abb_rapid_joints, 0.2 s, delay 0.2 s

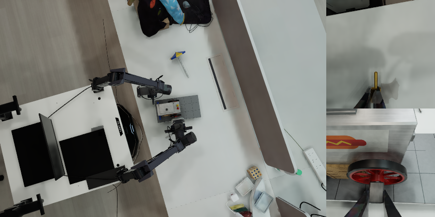R joints 14 119 85 -29 -47 -56, 427 -69 81, 12 79 -60, 99 -16 -2, 18. L joints -23 123 92 -73 3 169, 317 163 13, -30 5 -95, 18 98 0, 11. Camera 334 -94 1469, 3 9 -100, 95 -30 0
T_ROB_R: MoveAbsJ [14.1,118.7,85.3,-28.5,-47.5,-55.8], vmax, fine, tool0;
T_ROB_R: g_MoveTo 17.8;
T_ROB_L: MoveAbsJ [-22.6,123.0,92.4,-73.0,3.3,168.9], vmax, fine, tool0;
T_ROB_L: g_MoveTo 11.2;

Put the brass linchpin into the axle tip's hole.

T_ROB_R: g_MoveTo 0.0;
T_ROB_L: MoveAbsJ [-21.8,115.0,89.9,-71.7,5.0,163.2], vmax, fine, tool0;
T_ROB_L: g_MoveTo 0.0;
